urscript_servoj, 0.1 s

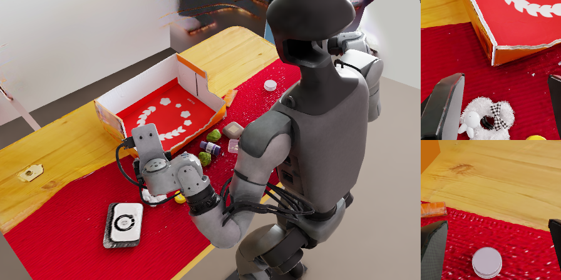R joints -8 -20 -49 -35 1 57 74, 254 -260 152, 84 38 -38, 38 -92 -8, 56. L joints 1 41 53 -46 2 79 -81, 205 276 150, 73 -30 -62, -36 -93 3, 48. Camera -285 519 860, 48 -41 -77, -66 -75 0
servoj([-0.1445, -0.3529, -0.8567, -0.6143, 0.0233, 0.9867, 1.2926]) # right
rq_move(80) # right
servoj([0.0113, 0.7237, 0.9274, -0.7951, 0.0265, 1.3843, -1.4190]) # left
rq_move(107) # left

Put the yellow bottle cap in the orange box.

servoj([-0.1828, -0.3877, -0.5510, -0.6444, -0.1589, 1.2051, 1.0979]) # right
servoj([0.2076, 0.6054, 0.8124, -0.8579, 0.0586, 1.2342, -1.3180]) # left
rq_move(109) # left
